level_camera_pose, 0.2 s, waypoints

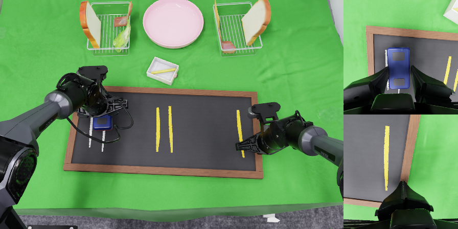R 253 843 257, -2 99 14, 99 0 14, 0. L -195 817 354, -1 98 20, 100 0 5, 51. Camera 871, 1 92 39, 100 -1 0
R563711314498599514599500514000 L451704339499598520600500505051

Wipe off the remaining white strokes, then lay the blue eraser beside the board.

R564712314499599513599499514000 L451709345498598519600501505012
